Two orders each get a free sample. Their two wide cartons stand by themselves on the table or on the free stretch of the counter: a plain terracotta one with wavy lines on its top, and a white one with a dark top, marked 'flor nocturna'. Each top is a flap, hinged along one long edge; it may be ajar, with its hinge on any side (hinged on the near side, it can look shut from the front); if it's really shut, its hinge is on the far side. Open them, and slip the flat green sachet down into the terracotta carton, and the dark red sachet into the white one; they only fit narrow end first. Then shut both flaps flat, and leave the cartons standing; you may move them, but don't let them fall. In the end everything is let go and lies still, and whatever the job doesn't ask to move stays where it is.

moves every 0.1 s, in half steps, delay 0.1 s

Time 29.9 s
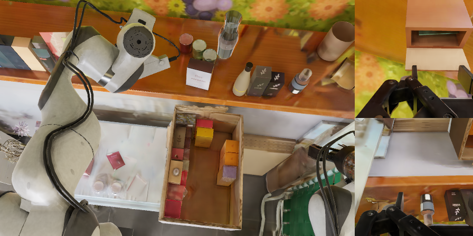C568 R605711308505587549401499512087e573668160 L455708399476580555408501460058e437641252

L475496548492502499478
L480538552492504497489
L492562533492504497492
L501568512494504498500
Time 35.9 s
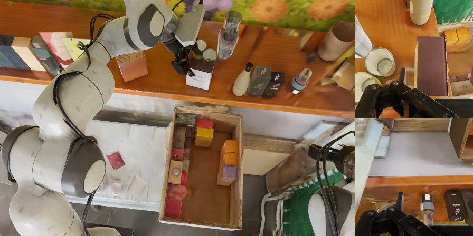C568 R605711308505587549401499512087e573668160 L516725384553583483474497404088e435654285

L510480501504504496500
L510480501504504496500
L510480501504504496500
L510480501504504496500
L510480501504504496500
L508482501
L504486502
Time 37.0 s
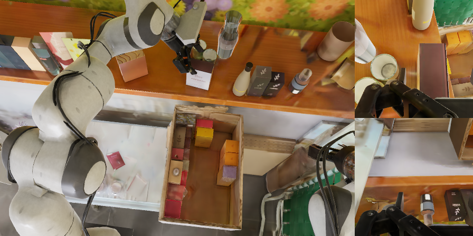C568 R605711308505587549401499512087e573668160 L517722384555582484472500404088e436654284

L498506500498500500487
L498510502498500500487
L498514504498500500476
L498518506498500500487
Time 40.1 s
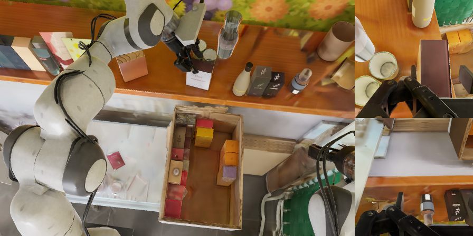C568 R605711308505587549401499512087e573668160 L517725385554582483472499404055e436654286

L500498502500500500460
L500500502500500500460
L500496502490500503460
L500494502480500505460
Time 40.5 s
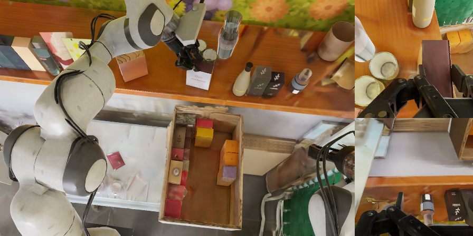C568 R605711308505587549401499512087e573668160 L517725385555582483472499404042e436655287

L500490502469500508460
L500488504461500513490
L500486506459500513490
L501486510459498515490
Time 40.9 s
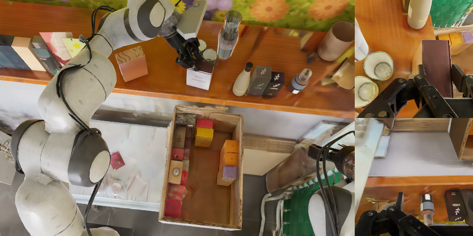C568 R605711308505587549401499512087e573668160 L517724384551580469472482406042e438662295

L501488512459498515490
L499486512459498515490
L497488512471498510490
L495492514482498507490
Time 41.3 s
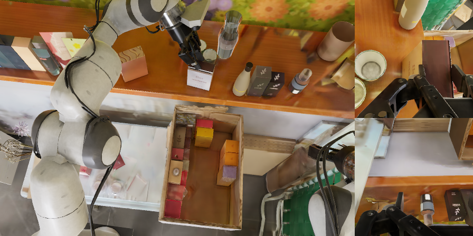C568 R605711308505587549401499512087e573668160 L518723385548576457473466410042e440671303

L491492511490498507490
L488490505494500506490
L490492501496500506490
L488492499496500506490
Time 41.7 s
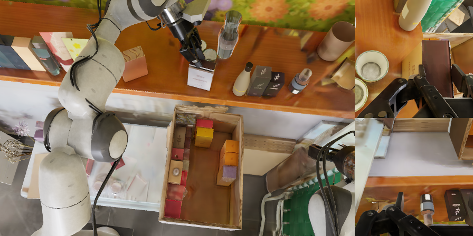C568 R605711308505587549401499512087e573668160 L519723386548575455473463411042e442677307

L488492499496500506490
L488492499496498506490
L488492499496498506490
L488492497496498506490
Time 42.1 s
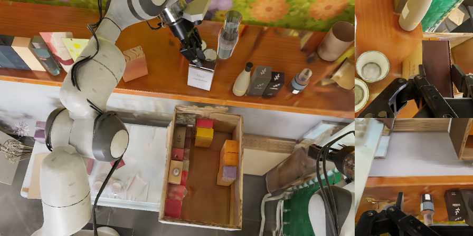C568 R605711308505587549401499512087e573668160 L519723386548575455474463411042e443678308

L488492497496500506490
L488492497496500506490
L486492497498500506490
L486492497498498506490
L486492497498498506490
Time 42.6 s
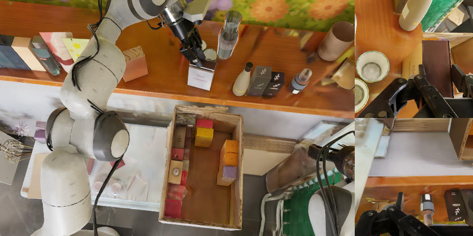C568 R605711308505587549401499512087e573668160 L519723386548575454473463411042e443679308

L486492497498498506490
L486492497498498506538
L486492497498498506538
L486478495513498509540
L486462495527496514535
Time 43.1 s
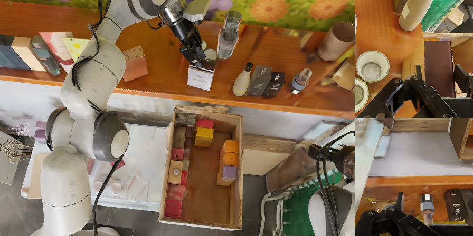C568 R605711308505587549401499512087e573668160 L519722387547576456474464410064e443675305

L487450489549496519528
L484446475566496523518
L479456457578496528509
L468472444585494534500
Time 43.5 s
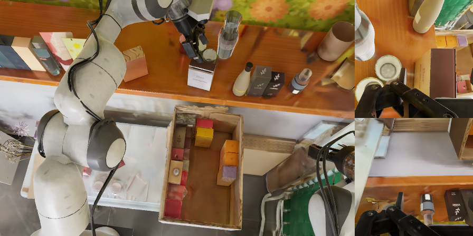C568 R605711308505587549401499512087e573668160 L522713390545587479479488403088e443664295

L457492431585494536500
L446520420583494538500
L442546414581492538500
L442554418581492536500
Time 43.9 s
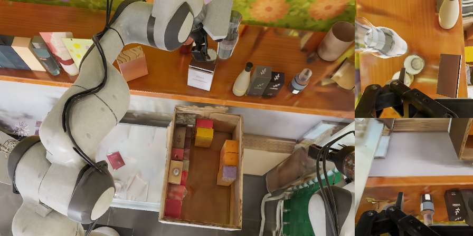C568 R605711308505587549401499512087e573668160 L524704387533592523481530407088e442647270

L447544428574490531500
L455522435570492527500
L460514447547494517500
L467514458527496510500
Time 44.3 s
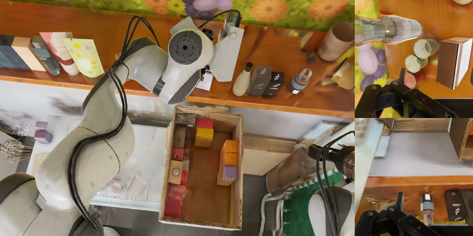C568 R605711308505587549401499512087e573668160 L521707380520581556478559423088e441641251

L468516472510496505500
L471516486506496504500
L477518492
L481518491
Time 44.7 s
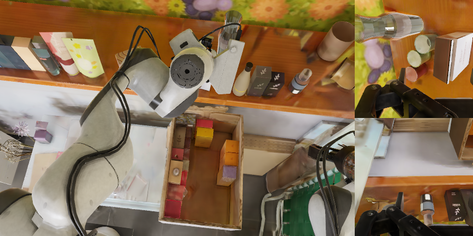C568 R605711308505587549401499512087e573668160 L519707379519579558478561424088e440641246

L483518489
L483518489
L483516489
L483516489
L483516489
L485516489
L485516489
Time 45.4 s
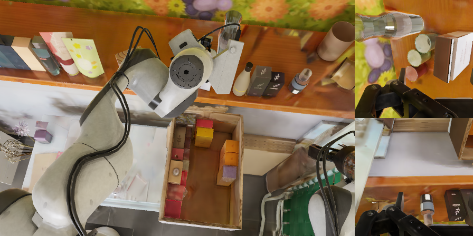C568 R605711308505587549401499512087e573668160 L519707379518579559478561424088e440641246

L485514489
L487512491
L489510491
L489510491
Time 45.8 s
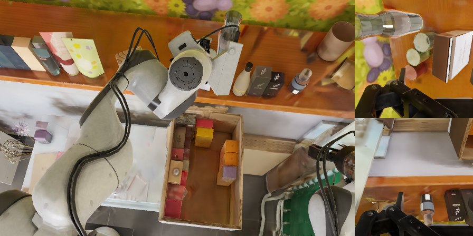C568 R605711308505587549401499512087e573668160 L519708378518579559478562424088e440641246

L489508491
L489508493
L489508493
L489510493
L491510493
L491510493
L491510493
L491510493
L492524503500498502490
L497536514500498502490
L502546526500500500480
L511554535498502500489
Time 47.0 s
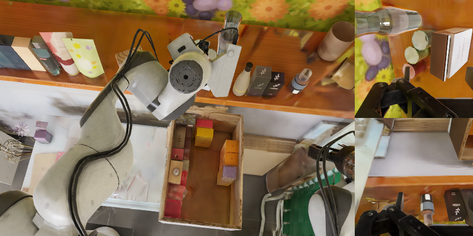C568 R605711308505587549401499512087e573668160 L517711379516578560477562425071e441641248

L515560541498502498480
L517562545496502498490
L519544537496502498491
L518524529
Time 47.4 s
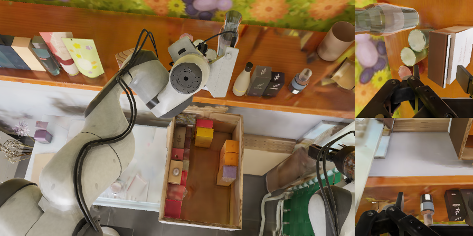C568 R605711308505587549401499512087e573668160 L517720383516579559477561424055e441641253

L518506523
L515498517
L513496515
L511500513
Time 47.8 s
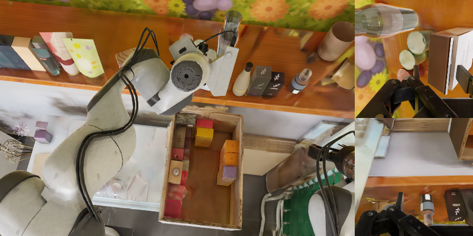C568 R605711308505587549401499512087e573668160 L518720384517579559477561424055e441642255

L509502513
L509502513
L509502513
L509502513
L509502513
L509502513
L507502512
L505504510
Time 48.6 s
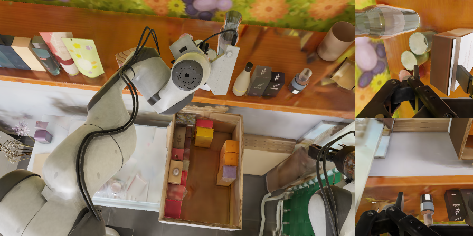C568 R605711308505587549401499512087e573668160 L519720385517579559477561424055e441642256

L502504506
hold
hold
hold
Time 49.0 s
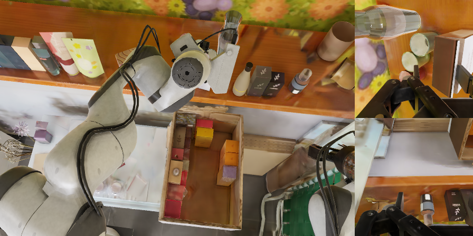C568 R605711308505587549401499512087e573668160 L519720385518579558477561424055e441642257

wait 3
L498504498
L498508498
L498508498500498500482
L498508498500498500482
L498500496500498500472
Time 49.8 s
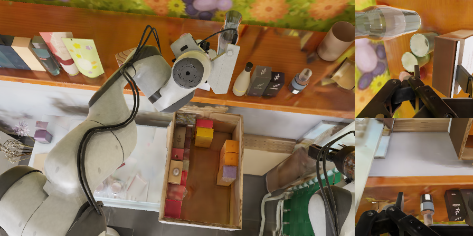C568 R605711308505587549401499512087e573668160 L519721386517579558477561424040e441642257

L498494494500500500483
L497488490500500500475
L497482488500500500481
L495478486500500500477
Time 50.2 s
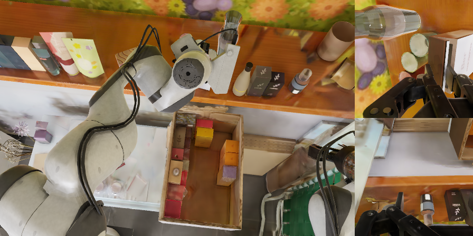C568 R605711308505587549401499512087e573668160 L520720386517579559477561424013e441642257

L493476484500500500487
L493480484498500500488
L493486484498500500495
L493486486486500505495
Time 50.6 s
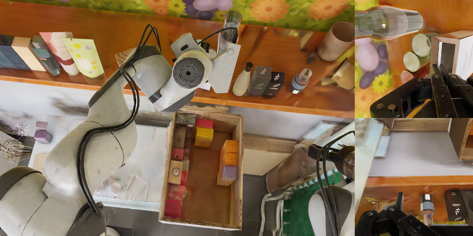C568 R605711308505587549401499512087e573668160 L520719385517579558478561424005e441642257

L493486488474500508500
L495486492463502513496
L502488500455504513496
L511492507451506512496
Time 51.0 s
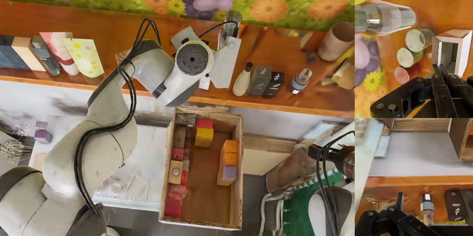C568 R605711308505587549401499512087e573668160 L517717384510589545476546414005e442644261

L521496515449506510496
L528498520447508510496
L532498524446508508496
L534500524448508508496
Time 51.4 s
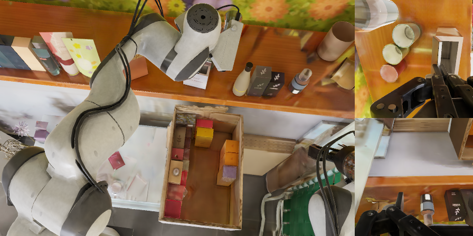C568 R605711308505587549401499512087e573668160 L516716385503597525475525406004e444648271

L536500524450508506496
L535502518464508503496
L535502514478508500496
L533502508488508497496
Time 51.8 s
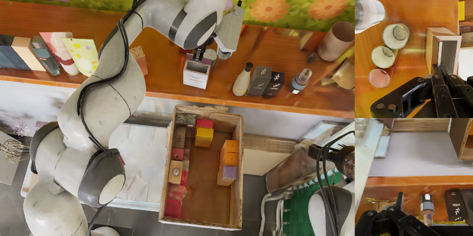C568 R605711308505587549401499512087e573668160 L517716389500600506475506403005e448657286

L530498496494508498496
L527498490496508498496
L527496488498508500496
L525496486498508500496
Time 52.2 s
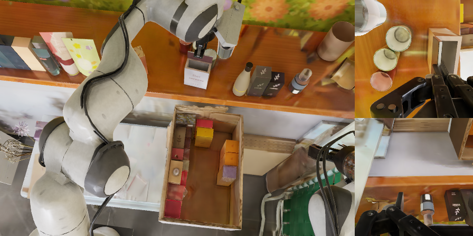C568 R605711308505587549401499512087e573668160 L517716390500600504475504403005e449659289

L523496488498508500496
L521496488498508500496
L519498491498508500496
L519498491498508500496
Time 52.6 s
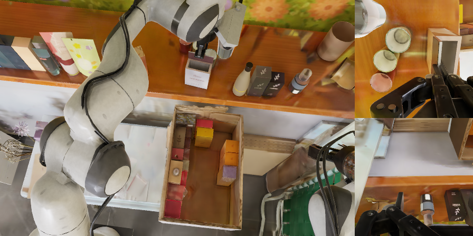C568 R605711308505587549401499512087e573668160 L518716390500600504475504403005e449660289

L519498491498508500496
L519498491498508500496
L519498489498508500496
L519498489498508500496
L519498489498508500496
L519498489498508500496
L519498489498508500496
L519498489498508500496
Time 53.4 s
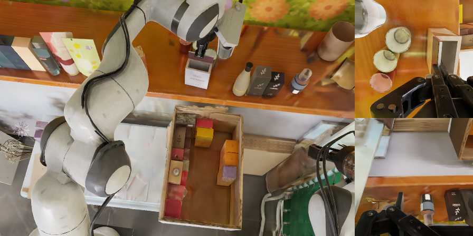C568 R605711308505587549401499512087e573668160 L518716390500600504474504403005e449660289

L517498491498506498496
L513498491
L510500495
L504500498
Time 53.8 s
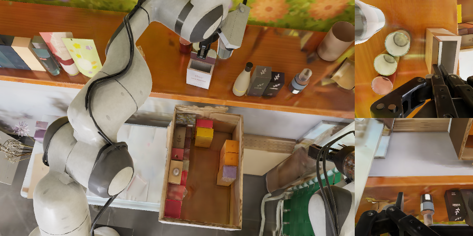C568 R605711308505587549401499512087e573668160 L520716389499600504472504404005e451660289

L504500498
L504500496
L504500496
L504500496
L504500496498500498540
L504502496498500498540
L495482488504506502540
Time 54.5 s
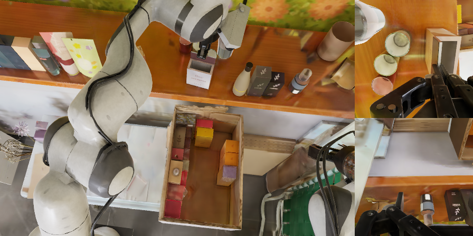C568 R605711308505587549401499512087e573668160 L520716389500600504472504404016e451660289

L485464481509510507540
L462446469517520517540
L441434456524528528540
L405450439528544548540
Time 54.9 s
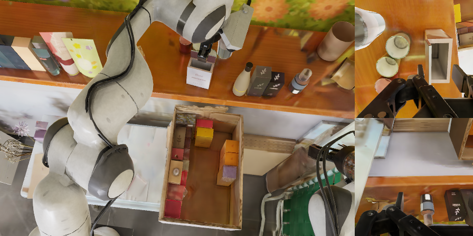C568 R605711308505587549401499512087e573668160 L519710386495599510461507408059e450656283

L380472424531556564533
L360500416528566578524
L351518412524572584514
L350536416518578585500
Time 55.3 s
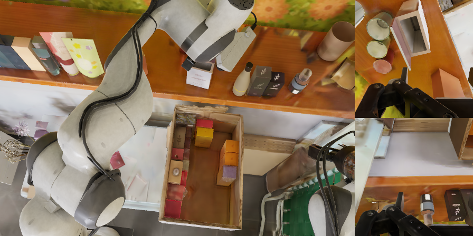C568 R605711308505587549401499512087e573668160 L506707378470592524436500423088e448649271

L348548421510580585500
L350562426502580586500
L353572430494580587500
L361584436486578587500
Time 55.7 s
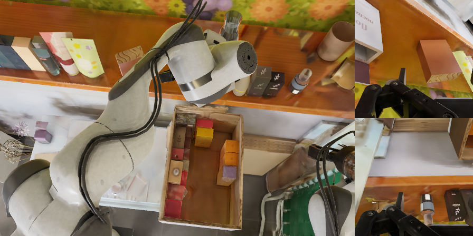C568 R605711308505587549401499512087e573668160 L486715369445571543418463457088e444642255

L369594441480578586500
L378602447472578584500
L386610452464576583500
L391616456458574581500
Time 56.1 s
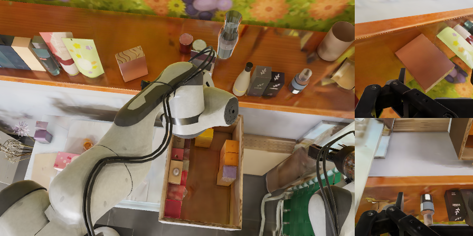C568 R605711308505587549401499512087e573668160 L473727365437555555430430489088e442641248

L397620459452572580500
L399624459445572576500
L401628459441570574500
L401634455437570573500
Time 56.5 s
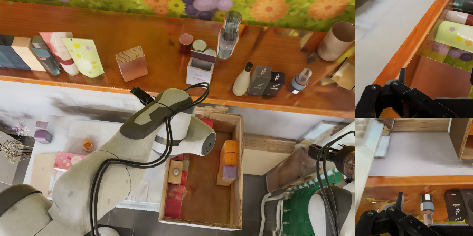C568 R605711308505587549401499512087e573668160 L459745362438543566472410532088e441641248

L402640451433568571500
L406650443429568569500
L409656436424566566500
L415664428422568562500
